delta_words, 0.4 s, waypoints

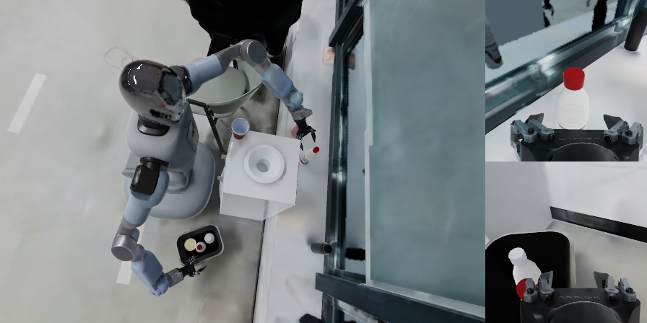R -70 1615 -103, 70 63 33, 35 10 -93, 63. L 516 1314 532, 45 64 -62, -81 0 -59, 91. Camera 1860, 9 95 31, 100 -10 0

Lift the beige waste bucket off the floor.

R right 22 down 46 away 12 tipaway 0 close 21 L right 0 tipaway 0 open 1
